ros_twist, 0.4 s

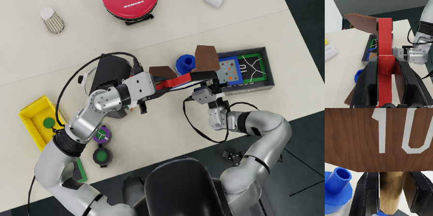R 360 -197 140, 98 0 18, -12 -76 64, 22. L 287 -51 303, 8 -94 -34, -98 -2 -19, 17. Camera 81 20 955, 23 -7 -97, -28 -96 0

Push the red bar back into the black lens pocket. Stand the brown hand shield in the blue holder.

right_twist: {linear: {x: 0.001, y: 0.001, z: 0.001}, angular: {x: -0.01, y: 0.00, z: 0.00}}
right_gripper: {position: 0.000}
left_twist: {linear: {x: 0.010, y: -0.010, z: -0.019}, angular: {x: 0.00, y: 0.00, z: -0.01}}
left_gripper: {position: 0.000}
